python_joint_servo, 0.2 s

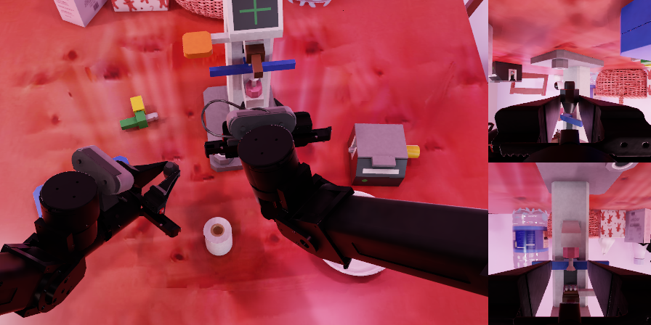R joints 46 105 56 30 38 12, 404 -16 150, 95 15 -27, -15 99 0, 44. L joints -25 87 19 47 12 4, 327 120 87, 75 -57 -34, 60 80 -1, 23. Camera 0 0 711, 48 1 -88, 2 -100 0
right.servo_j([0.810, 1.840, 0.970, 0.526, 0.657, 0.210])
right.gripper.move(0.044)
left.servo_j([-0.430, 1.518, 0.337, 0.821, 0.216, 0.073])
left.gripper.move(0.023)

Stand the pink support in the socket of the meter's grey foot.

right.servo_j([0.808, 1.842, 0.968, 0.530, 0.655, 0.211])
left.servo_j([-0.430, 1.517, 0.337, 0.821, 0.218, 0.076])
left.gripper.move(0.000)
